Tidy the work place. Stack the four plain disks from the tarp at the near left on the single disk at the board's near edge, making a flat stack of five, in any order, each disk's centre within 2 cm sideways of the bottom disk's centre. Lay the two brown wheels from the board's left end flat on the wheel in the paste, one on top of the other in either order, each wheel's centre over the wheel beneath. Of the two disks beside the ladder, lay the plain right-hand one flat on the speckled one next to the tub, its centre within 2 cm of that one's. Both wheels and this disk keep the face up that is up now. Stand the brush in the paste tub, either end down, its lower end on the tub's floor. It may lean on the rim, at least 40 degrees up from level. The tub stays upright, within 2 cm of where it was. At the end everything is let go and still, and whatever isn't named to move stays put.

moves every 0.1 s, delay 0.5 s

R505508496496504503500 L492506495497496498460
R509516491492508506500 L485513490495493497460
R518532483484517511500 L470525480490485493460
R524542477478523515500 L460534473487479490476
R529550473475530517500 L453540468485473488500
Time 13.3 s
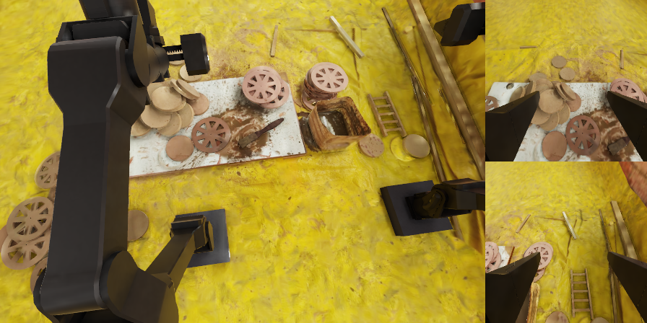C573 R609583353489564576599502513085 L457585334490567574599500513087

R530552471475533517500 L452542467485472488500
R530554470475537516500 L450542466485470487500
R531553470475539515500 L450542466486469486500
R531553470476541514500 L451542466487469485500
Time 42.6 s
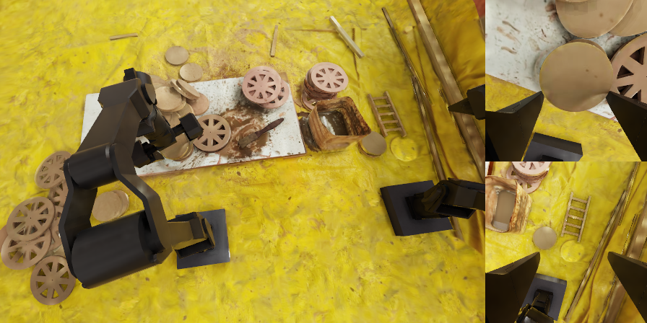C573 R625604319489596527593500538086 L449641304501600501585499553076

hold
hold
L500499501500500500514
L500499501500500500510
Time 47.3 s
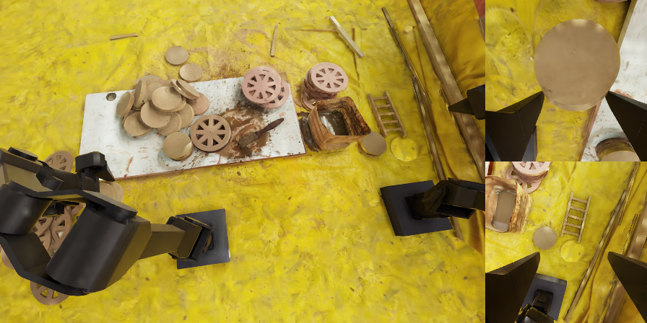C573 R625604319489596527593500538086 L411640273505600501483499599075

L540495531501551502490
L537498529501544502490
L534500527501537502490
L526507521500520501490
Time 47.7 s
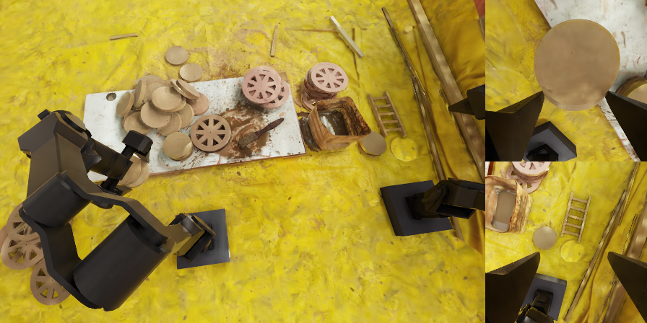C573 R625604319489596527593500538086 L427637286503600500550498586075

L518514515500507500490
L509515507
L504511503
L501506500
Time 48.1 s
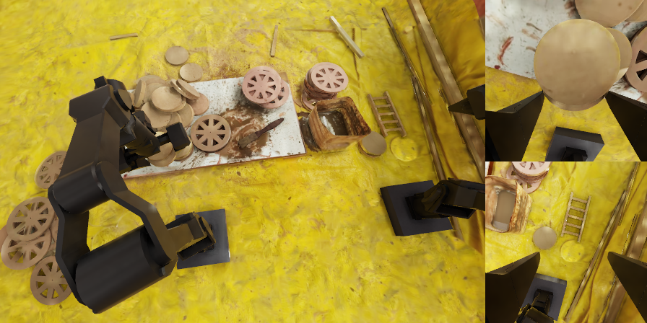C573 R625604319489596527593500538086 L443636298501600500593499537075

L500502500
hold
hold
L501500500500500500514
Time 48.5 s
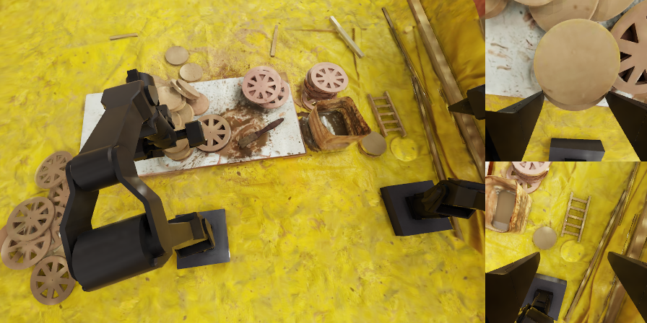C573 R625604319489596527593500538086 L449640303500600501596500527075

L501500500500500500511
L501490496500499500511
L502479493
L515477497500507500460
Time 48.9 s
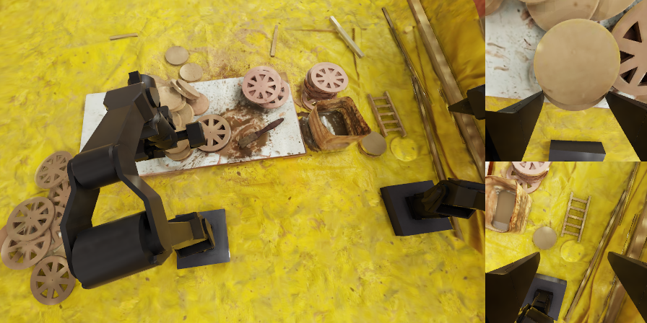C573 R625604319489596527593500538086 L449642303500600501596500526075

L527480504499515501460
L547491516499529503465
L560500524499538504487
L568505528499541504506
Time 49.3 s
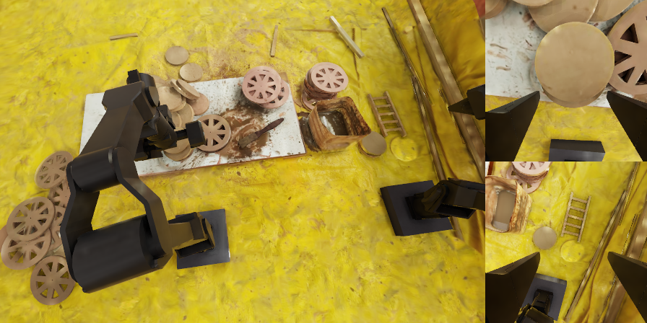C573 R625604319489596527593500538086 L449639302500600501596500527086

L566505528499538504500
L566504528500535505500
L567504528500532505500
L567505528500529505500
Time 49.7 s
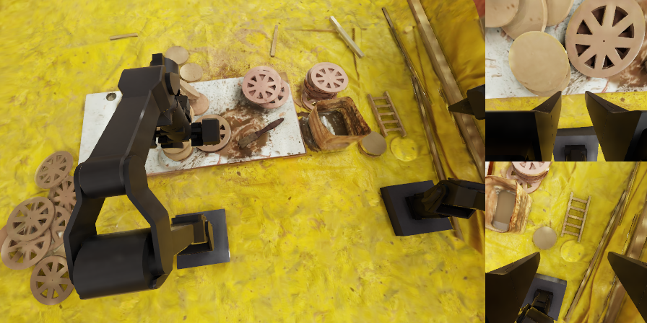C573 R625604319489596527593500538086 L463633305498600500600502499033

L566506528500528505500
L559509525501523504500
L553511522501519503500
L537511516500513503500
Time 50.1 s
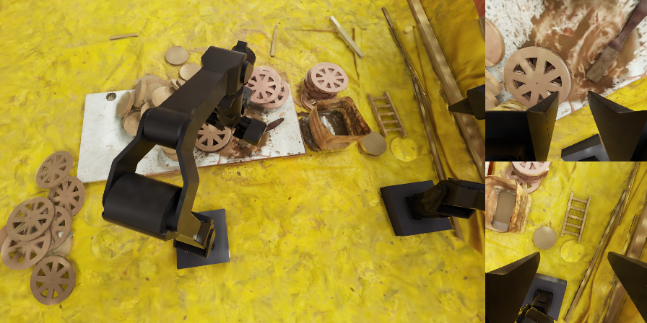C573 R625604319489596527593500538086 L490635317492600501586507449037

L525509510500509502500
L511505505500504501500
L503502502
hold
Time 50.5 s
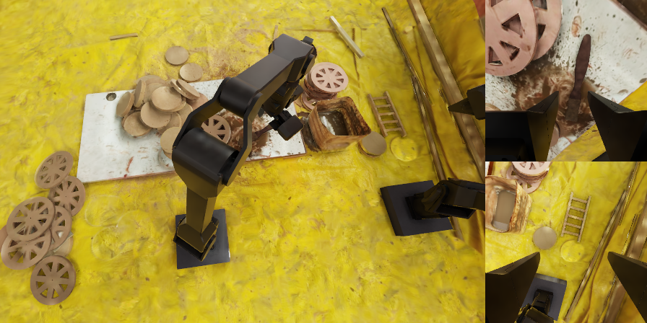C573 R625604319489596527593500538086 L515639327488599505562512422037

hold
hold
hold
L500507499
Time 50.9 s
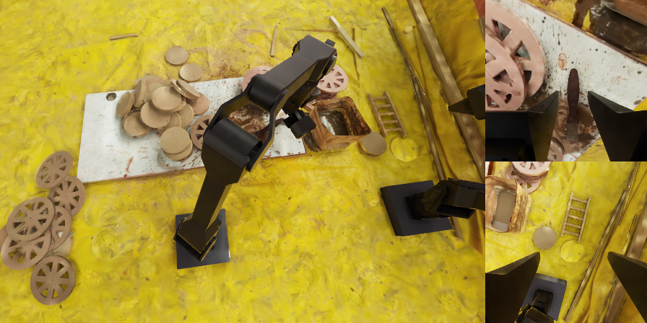C573 R625604319489596527593500538086 L524642331486599507553513416037

L499514499500499500500
L499516500
L499514500
L500511500
L500508500
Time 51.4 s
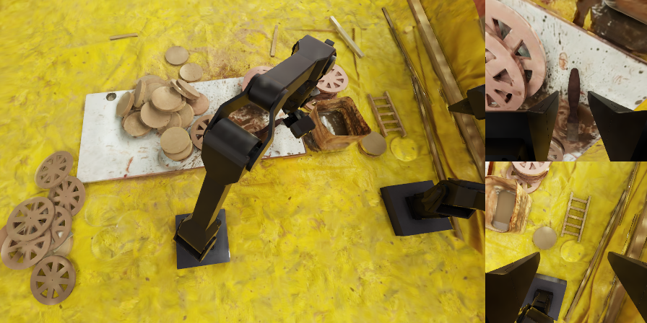C573 R625604319489596527593500538086 L524643331486599507553513416037

L500504500500500500463
L500502500500500500463
L500500500500500500479
L500500500500500500484
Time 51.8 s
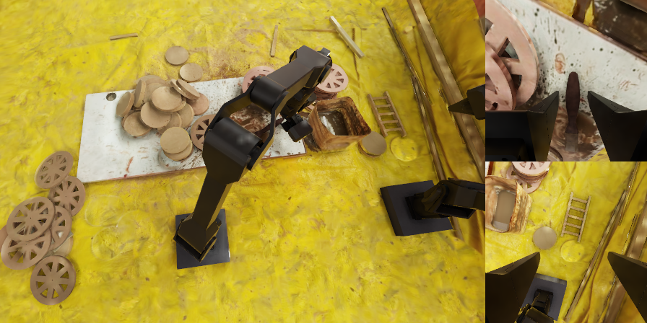C573 R625604319489596527593500538086 L523648330486599507553513416037

L500500500500500500484
L500500500500500500484
L500489500
L501478500
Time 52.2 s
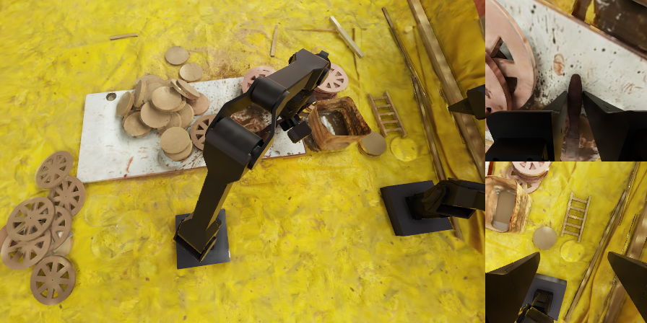C573 R625604319489596527593500538086 L523650331486599507553513416016

L508463500505498492490
L513454498509496485490
L523443497514496475490
L528436497516497469490
L532432497517499466490
L532433496517501467490
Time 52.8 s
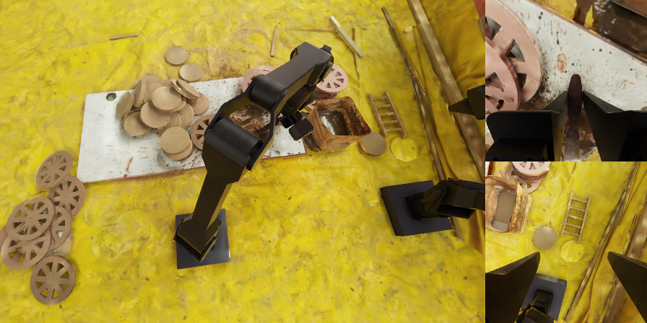C573 R625604319489596527593500538086 L523646331486599507553513416016

L539437495516505467490
L546441494515508467490
L559458492515512467490
L567473491515515467490
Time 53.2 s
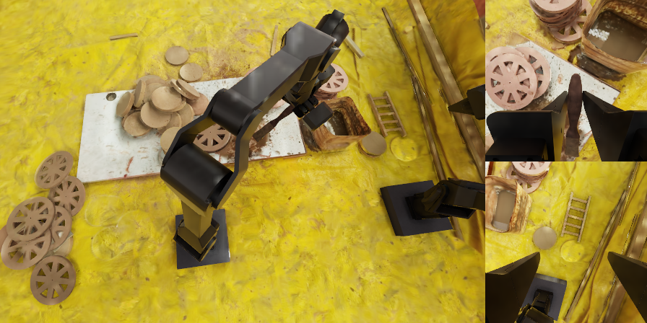C573 R625604319489596527593500538086 L533621330520594527562509422016

L565497491513515471490
L559511492511514474490
L542527496506508486490
L528535498502503496490
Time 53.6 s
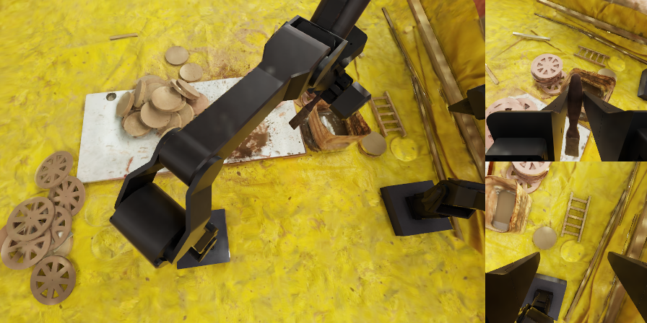C573 R625604319489596527593500538086 L550597329561567542558498418016

L517539501
L513543502
L509535501
L506528501
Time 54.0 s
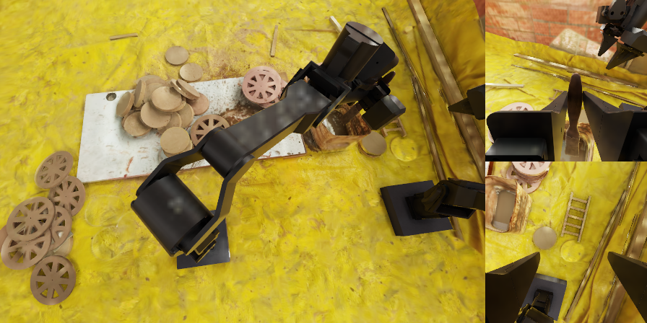C573 R625604319489596527593500538086 L575596326588531536540494408016

L504517501
L504512501
L502507500
L501502500
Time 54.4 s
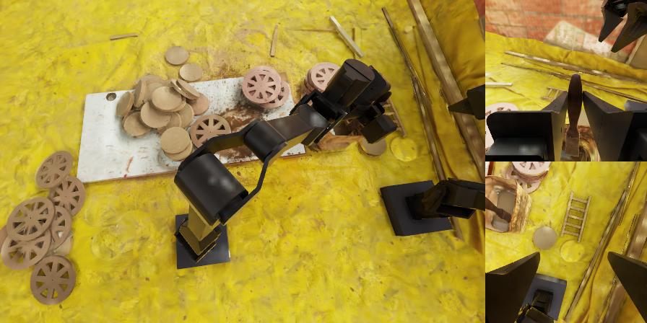C573 R625604319489596527593500538086 L582613326589530535538494408016

hold
hold
L500500500500500499523
L500500500500500499523
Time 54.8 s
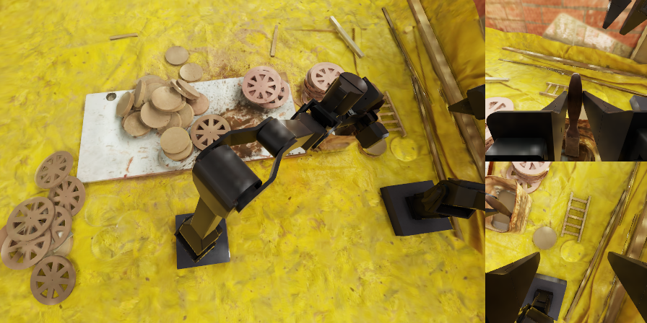C573 R625604319489596527593500538086 L584619326589530535538495408016

L500500500500500500521
hold
L492498497
L484495494
L475489491500498500540
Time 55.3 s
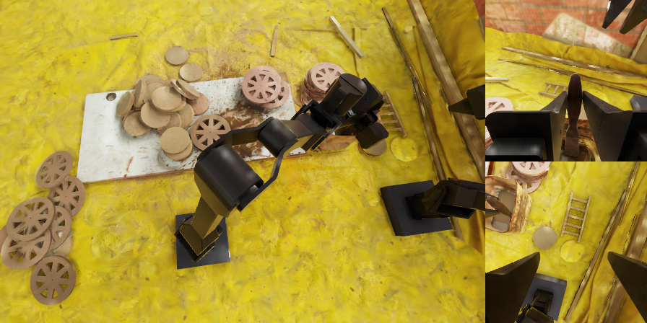C573 R625604319489596527593500538086 L584620326589529535538494408028

L472484488500497500540
L468476487500494500533
L465472486499491500511
L472477489499493500500
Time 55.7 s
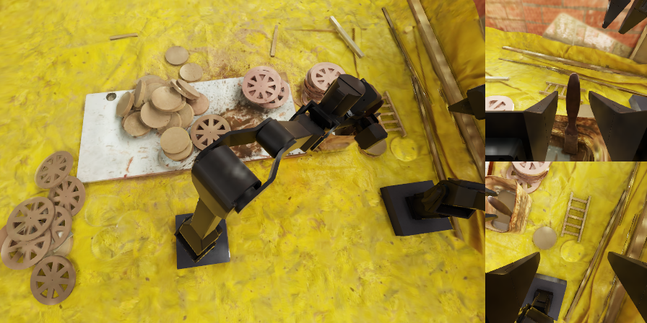C573 R625604319489596527593500538086 L583620325589530535538494408039

L482485493500495500500
L492495496
L497499499
hold
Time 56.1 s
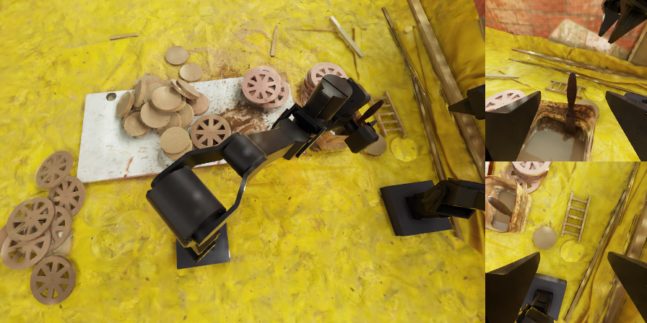C573 R625604319489596527593500538086 L570611321587529541544494410084

hold
hold
hold
hold
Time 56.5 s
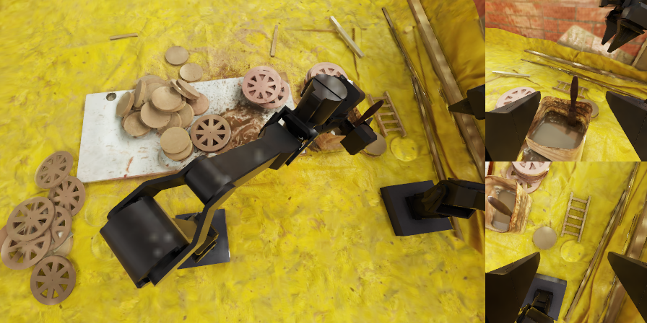C573 R625604319489596527593500538086 L564606318584529546550494414084

hold
hold
hold
hold
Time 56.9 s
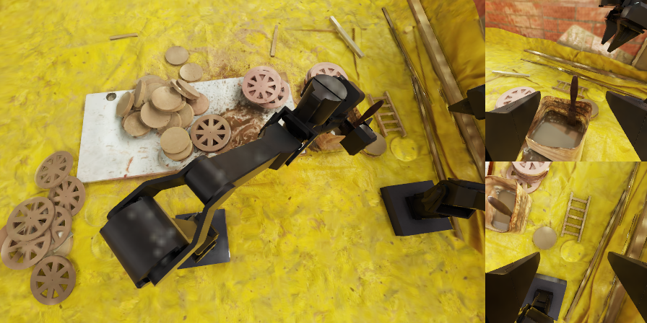C573 R625604319489596527593500538086 L564606318584530546550494413084

hold
hold
hold
hold
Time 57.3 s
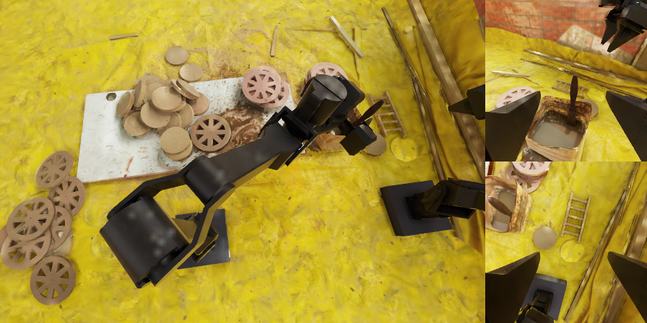C573 R625604319489596527593500538086 L564606318584530546550494413084

done
